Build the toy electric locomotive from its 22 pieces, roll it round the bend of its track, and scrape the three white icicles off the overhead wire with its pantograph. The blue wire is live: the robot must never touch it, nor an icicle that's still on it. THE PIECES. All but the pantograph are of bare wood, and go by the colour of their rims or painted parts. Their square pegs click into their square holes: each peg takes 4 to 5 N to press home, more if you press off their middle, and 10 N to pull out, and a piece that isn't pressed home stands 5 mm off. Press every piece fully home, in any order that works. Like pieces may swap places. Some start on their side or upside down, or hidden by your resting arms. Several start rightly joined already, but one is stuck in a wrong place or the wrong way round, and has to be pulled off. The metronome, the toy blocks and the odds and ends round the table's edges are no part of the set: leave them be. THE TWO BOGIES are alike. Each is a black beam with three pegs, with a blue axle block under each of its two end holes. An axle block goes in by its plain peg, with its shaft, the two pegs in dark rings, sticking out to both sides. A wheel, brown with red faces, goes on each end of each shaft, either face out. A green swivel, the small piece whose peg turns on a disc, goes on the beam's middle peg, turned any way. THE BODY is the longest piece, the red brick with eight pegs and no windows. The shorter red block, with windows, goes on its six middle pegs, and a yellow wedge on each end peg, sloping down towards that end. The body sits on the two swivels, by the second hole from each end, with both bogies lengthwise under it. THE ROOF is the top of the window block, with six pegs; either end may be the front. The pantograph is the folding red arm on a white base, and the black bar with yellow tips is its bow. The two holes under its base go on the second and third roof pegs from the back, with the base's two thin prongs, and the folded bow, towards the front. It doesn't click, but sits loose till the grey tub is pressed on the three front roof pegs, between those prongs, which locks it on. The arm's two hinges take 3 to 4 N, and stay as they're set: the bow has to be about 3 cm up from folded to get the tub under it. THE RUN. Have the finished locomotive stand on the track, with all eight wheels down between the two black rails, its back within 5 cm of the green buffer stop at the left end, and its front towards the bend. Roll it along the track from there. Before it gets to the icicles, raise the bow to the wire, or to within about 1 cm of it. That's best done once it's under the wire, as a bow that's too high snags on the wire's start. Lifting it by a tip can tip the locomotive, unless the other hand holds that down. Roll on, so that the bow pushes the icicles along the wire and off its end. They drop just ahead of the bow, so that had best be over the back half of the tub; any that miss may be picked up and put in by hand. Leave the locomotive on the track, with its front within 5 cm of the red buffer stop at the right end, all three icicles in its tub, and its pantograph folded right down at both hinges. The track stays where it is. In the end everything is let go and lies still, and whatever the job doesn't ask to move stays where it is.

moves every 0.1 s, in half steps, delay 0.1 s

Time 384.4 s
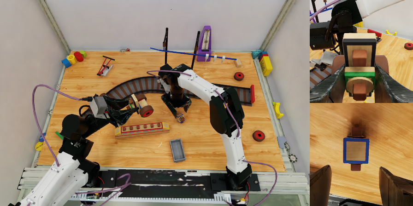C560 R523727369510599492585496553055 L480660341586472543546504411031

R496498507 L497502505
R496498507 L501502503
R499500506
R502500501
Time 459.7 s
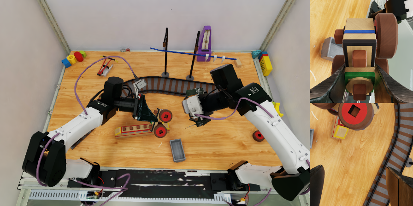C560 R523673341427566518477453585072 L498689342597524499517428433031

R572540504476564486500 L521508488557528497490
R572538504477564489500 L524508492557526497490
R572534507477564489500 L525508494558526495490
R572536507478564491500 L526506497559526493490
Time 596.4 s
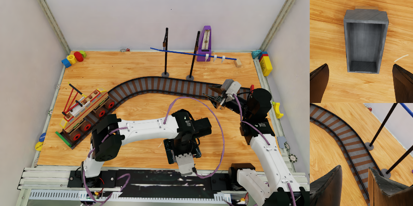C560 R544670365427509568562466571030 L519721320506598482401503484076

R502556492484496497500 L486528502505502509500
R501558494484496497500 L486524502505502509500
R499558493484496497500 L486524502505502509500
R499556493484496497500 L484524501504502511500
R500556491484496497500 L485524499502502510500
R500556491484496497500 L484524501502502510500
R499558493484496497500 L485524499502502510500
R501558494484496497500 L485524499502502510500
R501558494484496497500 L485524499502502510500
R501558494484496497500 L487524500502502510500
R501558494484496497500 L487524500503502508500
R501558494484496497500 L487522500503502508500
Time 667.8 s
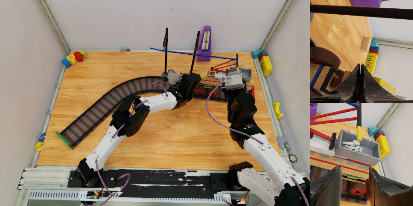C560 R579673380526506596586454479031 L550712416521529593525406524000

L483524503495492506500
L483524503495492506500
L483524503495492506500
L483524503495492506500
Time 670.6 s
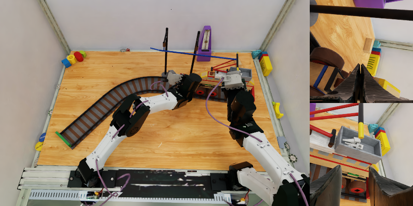C560 R580677382527510596586452481031 L549713416519531593525407526000

R507458555515496505500 L487514505498496504500
R505444549520494505500 L487514503498496504500
R504444542520496505500 L487512503498496504500
R498448530518496504500 L487514503
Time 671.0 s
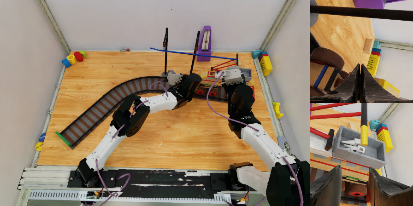C560 R582679389527513595586452482031 L549713416519531593525407526000

R498450528518496504500 L490514502
R498452526516496503500 L490514502
R502454528516498503500 L490514502
R502454528516498503500 L490514502
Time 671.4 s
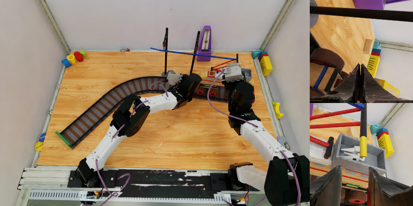C560 R583679392526512596586452482031 L549713416518531593525407526000

R502456528516498503500 L490514502
R502454523516498503500 L490512502
R502454519514498503500 L490512502
R500452513514498503500 L493510501
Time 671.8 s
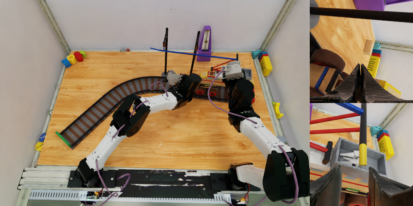C560 R583679394526511596586452482031 L549713417518531593526407526000

R499454511514498503500 L493510501
R499458511514500503500 L494510499
R500460509514500503500 L493510501
R500460509514500503500 L493510501
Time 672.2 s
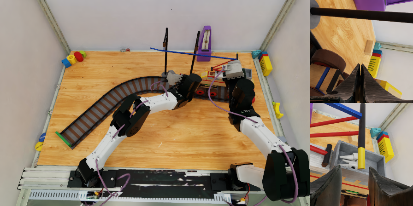C560 R583678395526511596586453482031 L549713417517531593526407526000

R498460508513500502500 L495508502
R498462508512500504500 L495508502
R498462508512500504500 L496506500
R498462508512500504500 L496506500
R498462508512500504500 L496506500
R500462509512500504500 L496506500
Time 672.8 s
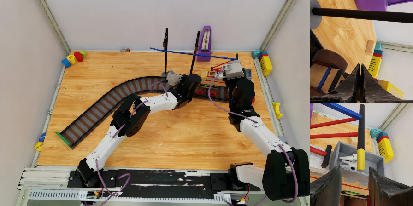C560 R583678395526510596586453482031 L549714416517531593526407526000

R499466506510500503500 L498504499
R500478504508500502500 L498504499
R501488503 L497502501
R501490503 L497504501
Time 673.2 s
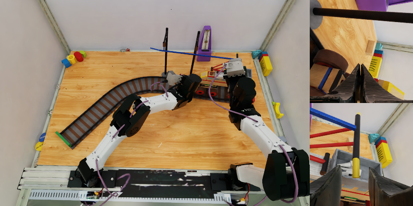C560 R583674395526507596587454480031 L549714416517532593526407527000

R499490502 L497502501
R499492502 L497502501
R499492502 L497502501
R501492503 L497502501
R499492502 L497502501
R499492502 L497502501
R502492501 L497502501
R500492500
R500492500
R499492502
R500492500
R500492500
R500492500
R499492502
R500492500
R499492502
R500494500
R500494500
R500494500
R500494500
R500494500
R500494500
R500494500
R500494500
R500496500
hold
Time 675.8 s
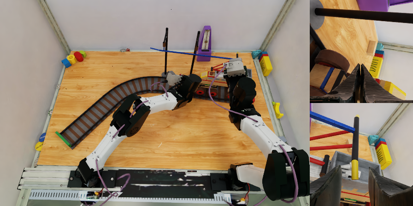C560 R583673396526506596587455480031 L548715416517532593527407527000

hold
R500498500500500500470
R500500500500500500470
R500500500500500500481
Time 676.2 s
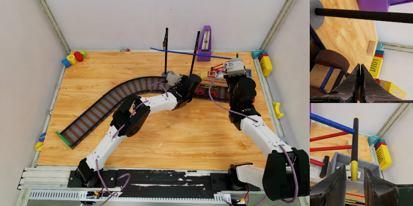C560 R583673396526505597587455480014 L548715416517532593527407527000

R500500500500500500494
R500500500500500500494
R500500500500500500494
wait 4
R505518498493502496494
R511534496486504493494
R517552493478508489494
R521568488471510486494
R526578488473508496494
R529590485476508508494
R532602485477508520494
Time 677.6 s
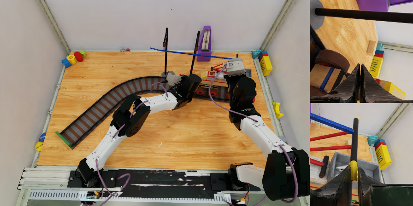C560 R583673396526506596587455479007 L548715416517532593527407527000

R532614485478506527494
R529620483478506531494
R526624484477504533494
R521628484476504535494
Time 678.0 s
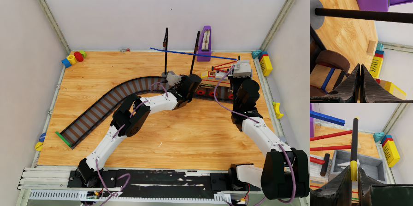C560 R587676395525506597592468478007 L548715416517532593527407527000

R517630484477504538494
R513632482477502538494
R509632482476502540494
R504632482476500540494
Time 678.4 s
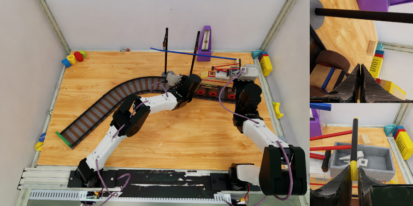C560 R590682395524507597596486477007 L548715416517532593527407527000

R501630480474500539494
R499620479473500527494
R499606479471500517494
R498598481471498508494
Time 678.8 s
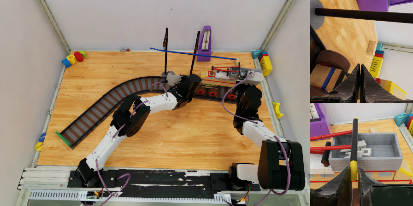C560 R591687395523509597597502477007 L548715416517532593527407527000

R498594481469498505494
R496594480470498503494
R496592480470498503494
R496592480468498502494
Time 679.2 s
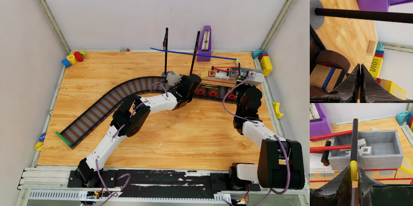C560 R591687395523509597597505477007 L548715416517532593527407527000

R496592480468498502494
R496570485478498505494
R496546489488498507494
R497526492496498509494
R496508494502498510494
R495508496503498508494
R495510496501498507494
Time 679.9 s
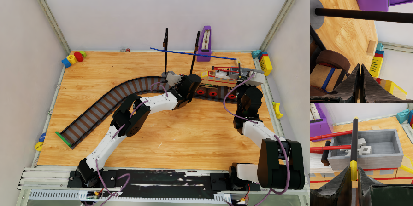C560 R591688395523509597597507477007 L548715416517532593527407527000

R495508496502498505494
R495508496
R495508496
R495508496
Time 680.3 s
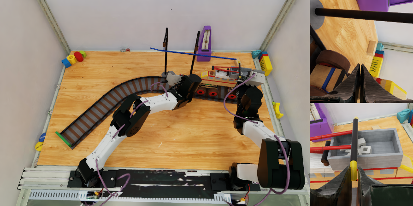C560 R592688395523509597597508476007 L548715416517532593527407527000

R495508496
R495508496
R495508496
R495508497
R496506498
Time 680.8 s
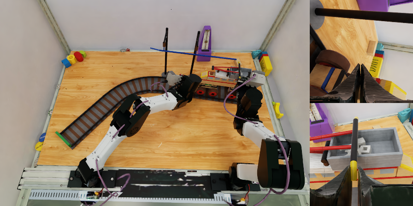C560 R591688394522509597597510477007 L548715416517532593527407527000

R498504499
R498504499
R500504500
R500504500
R498504499
R500504500
R501504498
R501504498
R500504500
R500504500
R500504500
R501504498
R501504498
R501504498
R498502499498500495494
R496498498497500492494
R495494497496500489494
R496492498497502487494
R496492498497502487524
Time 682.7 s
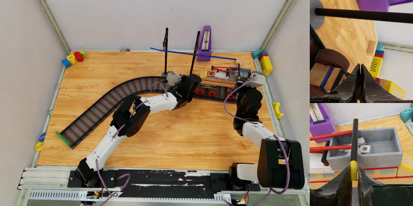C560 R591688394522508597597511478007 L548715416517532593527407527000

R496492498497502487524
R499492497496502489522
R504494497498504490500
R504494497497504492500
